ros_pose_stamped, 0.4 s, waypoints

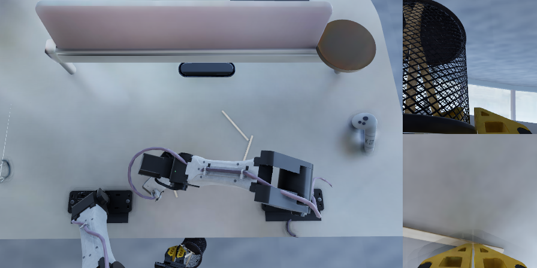R 110 97 14, 20 26 -94, 61 72 33, 0. L -161 64 -73, 67 -22 -71, 20 97 -11, 7. Camera 2 -2 846, 26 -2 -97, -1 -100 1
right_pose: {position: {x: 0.1104, y: 0.0974, z: 0.0138}, orientation: {x: 0.337, y: 0.926, z: 0.161, w: 0.051}}
right_gripper: {position: 0.0000}
left_pose: {position: {x: -0.1613, y: 0.0640, z: -0.0730}, orientation: {x: 0.074, y: 0.921, z: -0.091, w: 0.372}}
left_gripper: {position: 0.0068}

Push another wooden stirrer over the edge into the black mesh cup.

right_pose: {position: {x: 0.0395, y: 0.0561, z: 0.0032}, orientation: {x: 0.340, y: 0.931, z: 0.126, w: 0.035}}
left_pose: {position: {x: -0.1611, y: 0.0644, z: -0.0735}, orientation: {x: 0.079, y: 0.921, z: -0.088, w: 0.371}}
left_gripper: {position: 0.0000}
